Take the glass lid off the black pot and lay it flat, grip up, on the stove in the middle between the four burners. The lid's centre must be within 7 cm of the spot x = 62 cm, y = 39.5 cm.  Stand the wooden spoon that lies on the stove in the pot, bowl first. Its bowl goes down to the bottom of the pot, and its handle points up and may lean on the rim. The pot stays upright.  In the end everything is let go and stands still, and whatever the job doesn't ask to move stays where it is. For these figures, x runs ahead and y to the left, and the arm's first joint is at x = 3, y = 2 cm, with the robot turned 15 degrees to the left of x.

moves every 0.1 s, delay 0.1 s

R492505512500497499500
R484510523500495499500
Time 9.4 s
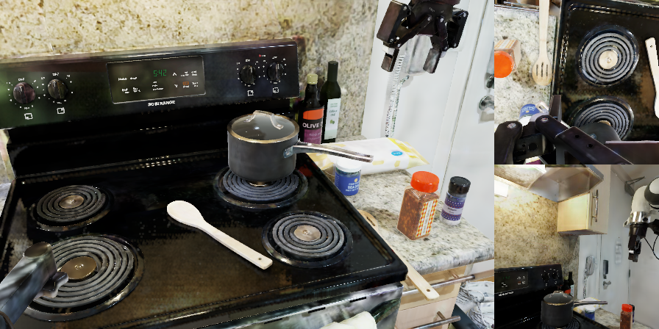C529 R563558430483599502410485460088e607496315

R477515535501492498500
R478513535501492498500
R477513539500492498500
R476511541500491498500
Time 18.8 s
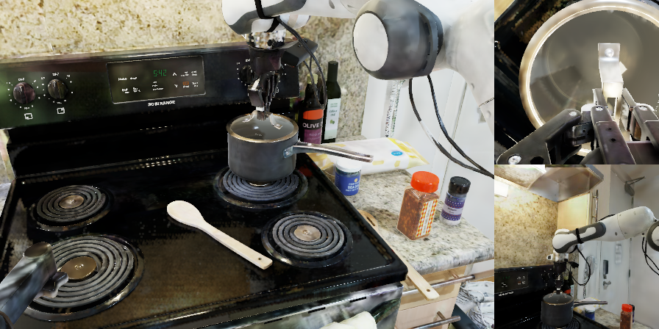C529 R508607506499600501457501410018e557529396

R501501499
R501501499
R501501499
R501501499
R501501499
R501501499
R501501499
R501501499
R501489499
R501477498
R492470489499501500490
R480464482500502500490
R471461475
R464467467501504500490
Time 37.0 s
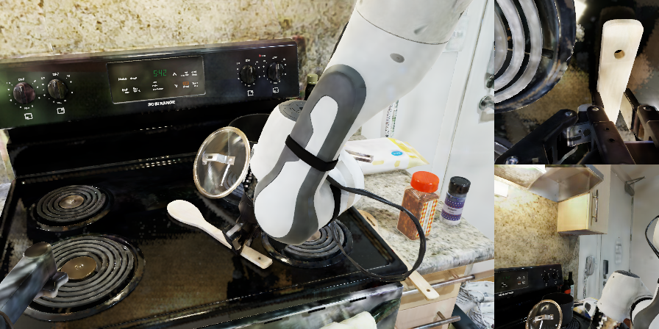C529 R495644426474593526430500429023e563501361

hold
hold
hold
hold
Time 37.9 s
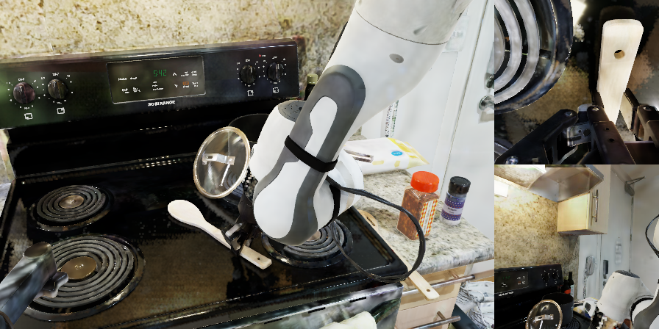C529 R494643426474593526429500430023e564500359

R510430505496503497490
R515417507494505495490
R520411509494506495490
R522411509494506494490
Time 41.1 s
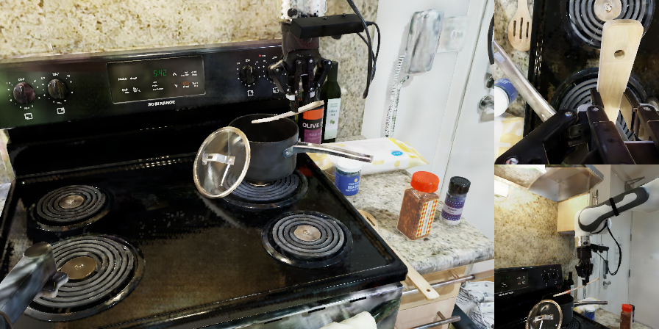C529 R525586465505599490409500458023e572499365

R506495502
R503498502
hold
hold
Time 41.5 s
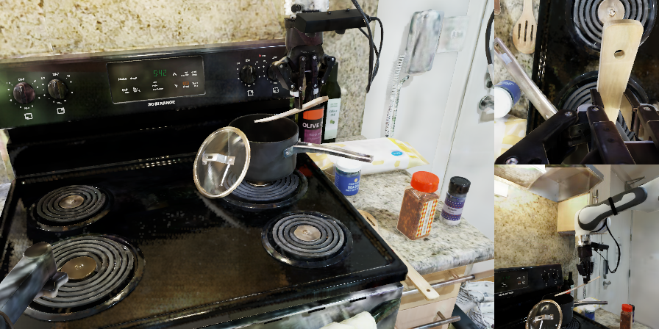C529 R527584466505599488410500457023e572500366

R498501499
hold
hold
hold
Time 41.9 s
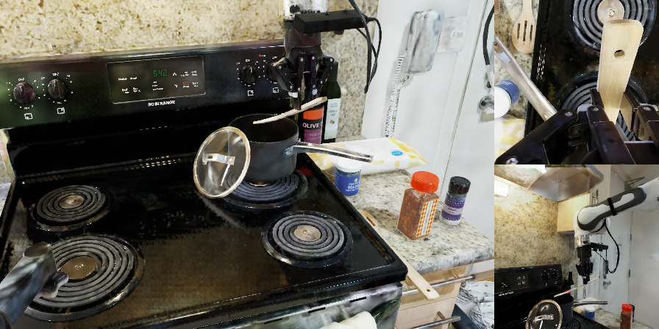C529 R526585466506599488410500457023e571500367

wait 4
R495509509498500499490
R491518520496500498490
R488523525495500497490
R486532532495500497490
R486536533495499496490
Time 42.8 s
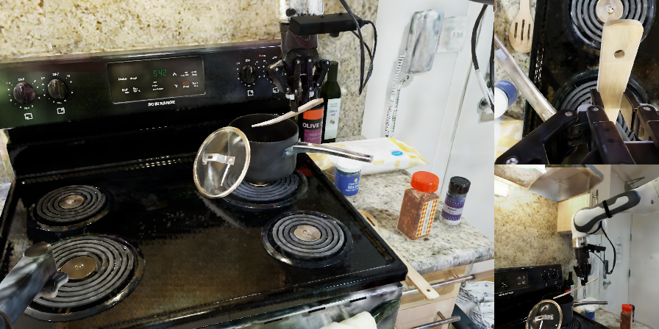C529 R525588468506599485409499458023e568503371

R486535531495499497490
R490525524496499497490
R492520520497499498490
R493516516
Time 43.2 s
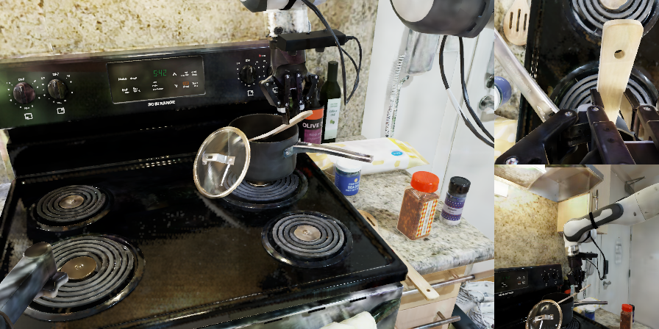C529 R522598475509598480409500458023e561511380

R494514513498499499490
R495513511
R496512510
R496511509
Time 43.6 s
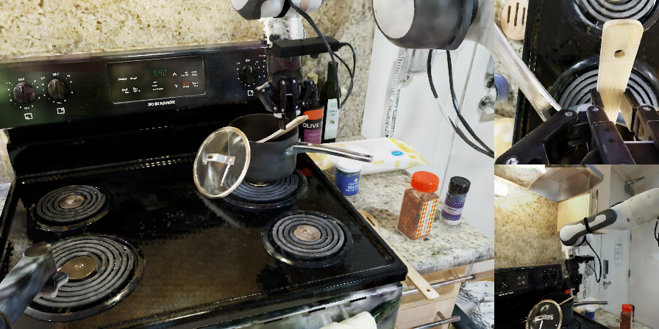C529 R520602478510597478409500458023e559516385

R496511508499499499490
R496510508
R496510508
R497508507
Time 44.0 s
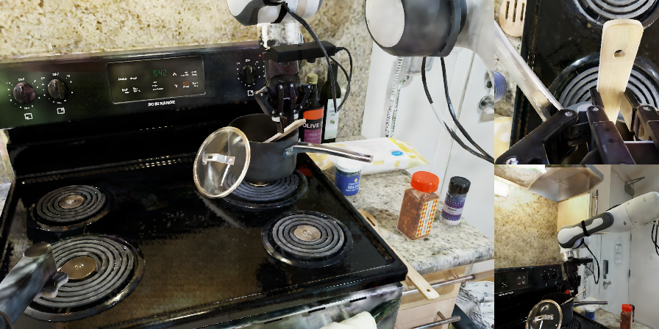C529 R520604480511597477409500458023e558518387

R498506505
R499503504
R499501503
R499501502
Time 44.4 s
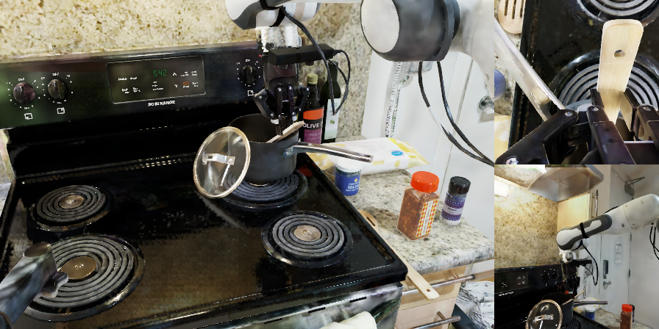C529 R519606481511597477409500458023e557520388

R499501502
R499501501
R500502501
hold
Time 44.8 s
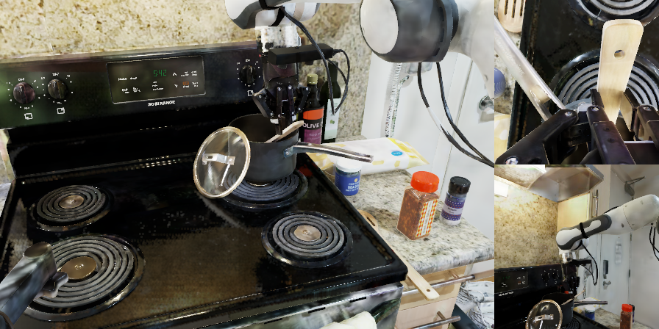C529 R519606481511597477410500457023e557520388

hold
hold
hold
hold
R500499500499500500533
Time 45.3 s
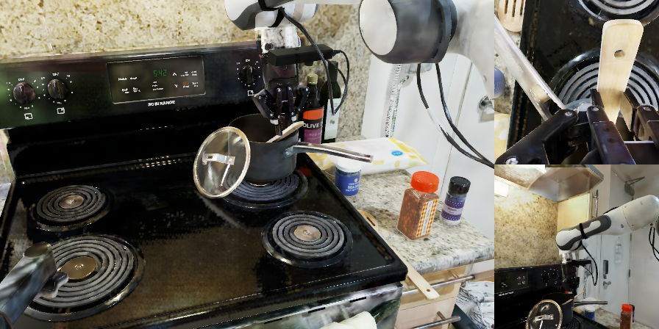C529 R519606481511597477410500457023e557521388

R500499500499500500533
R500499500499500500533
R500500501500500500524
R500501500500500500515
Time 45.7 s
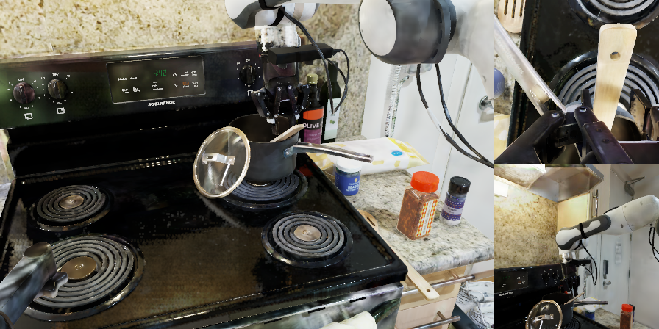C529 R519606481511597476410500457045e557521389

R500501500500500500506
hold
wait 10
R500479500500500500506
R500458500500500500506
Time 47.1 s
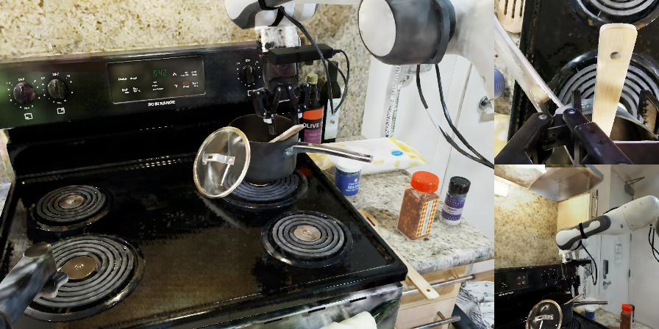C529 R519606481511597476410500457056e556521389

R490455499504495495506
R480461497508490490500
R470476494511486485500
R464489491513484481500
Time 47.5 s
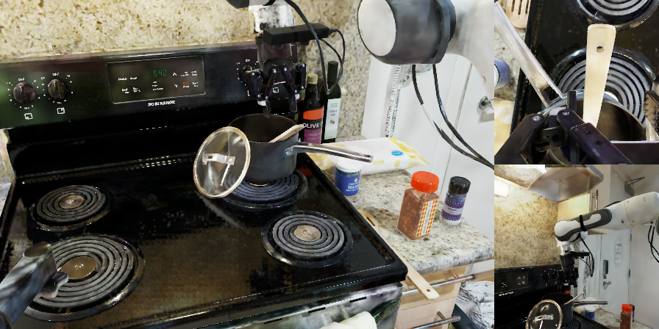C529 R515595482514597481412503452063e555521388

R461498490514484480500
R460504494515485480500
R460508498516485481500
R460509502517485481500
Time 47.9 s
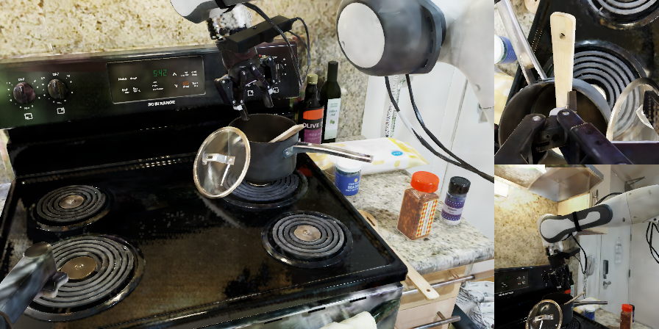C529 R502594477533594495425523438063e547522382

R460511503518485482500
R459512503518485482500
R458514503519484483506
R458516503519484483506
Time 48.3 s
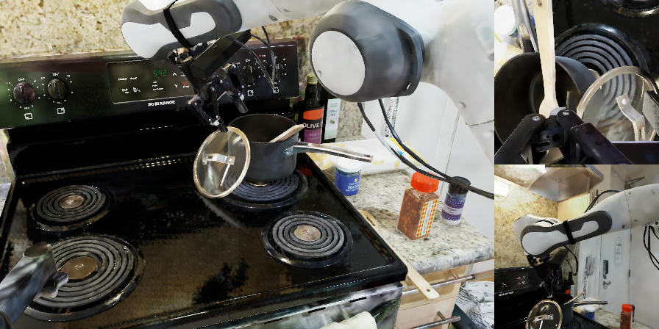C529 R490598474548587514442543431064e538527378

R470511505515489488500
R472513505514489489500
R475512506513490490500
R475512506513490490500
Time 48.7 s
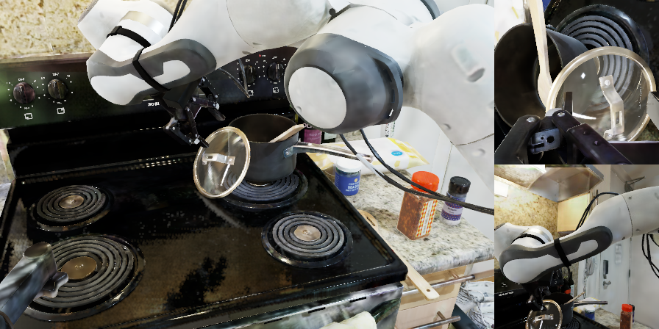C529 R480603472556577530458557430069e530533373

R476512504513491491500
R478512504512492493500
R481509505511493494500
R485506506509494495500
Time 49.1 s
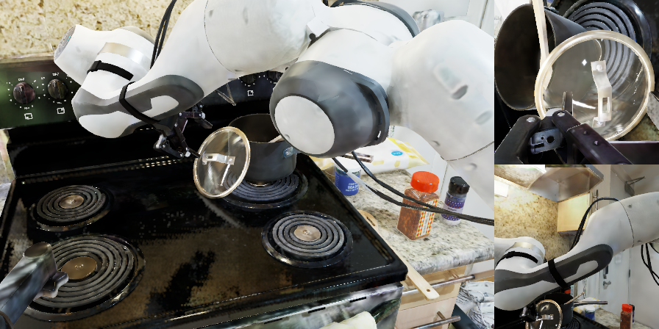C529 R475608471559570540469565431069e526538371

R487504507508495496500
R488503507508495497500
R488502506508496498500
R488502505508496498500
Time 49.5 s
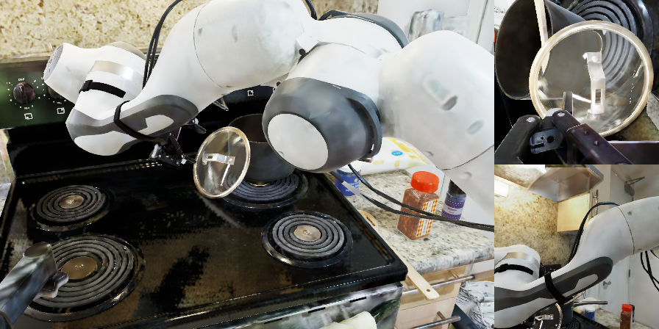C529 R472611471561566544475569432069e524541370

R488502504508496498500
R490501505507496498500
R492499506506497499500
R494498506506498500500
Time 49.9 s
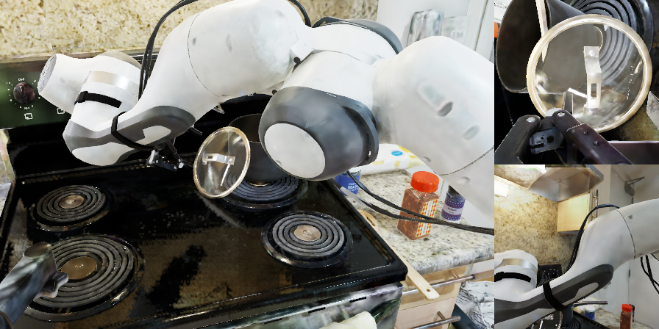C529 R470612470561564547478571433069e523543369

R495496507505498500500
R495496507505498500500
R495497506505498500500
R496498504505499500500
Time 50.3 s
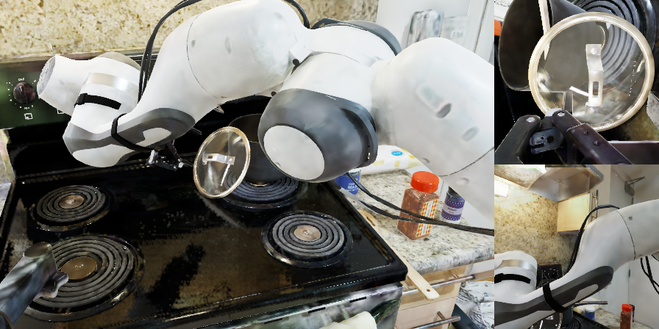C529 R470612471561563549479572433069e522543369

R497499502503499500500
hold
hold
hold
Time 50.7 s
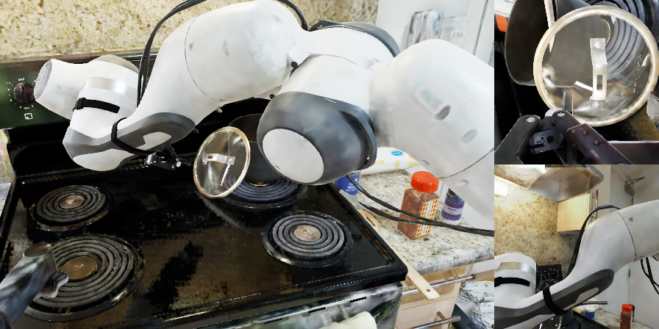C529 R469611472560561552480574436069e522543368

hold
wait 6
R508511508499500500489
R514518515499499499489
R519523520498499499492
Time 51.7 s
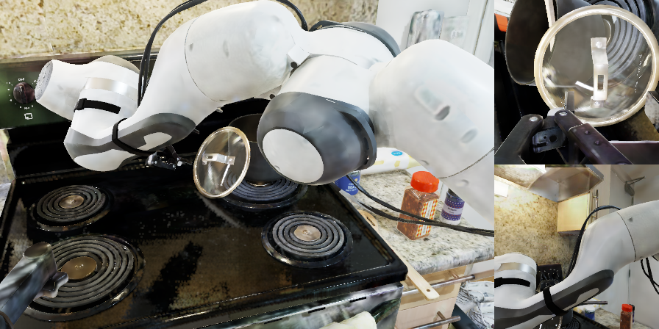C529 R469612472560561552480574436062e522543369

R516518517
R514516515499499499483
R511512512499499499483
R509511510500499499487
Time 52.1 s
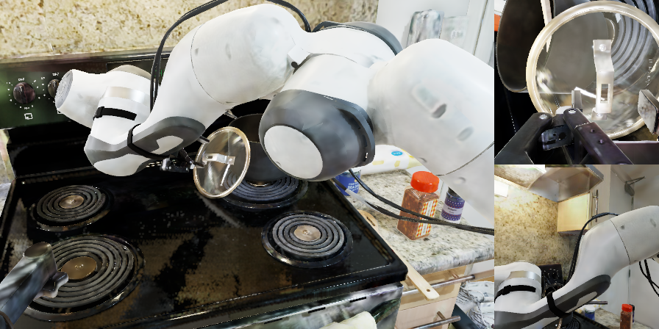C529 R474618477560561551481573435050e523544371

R509510510
R508509509
R507508508
R506507508
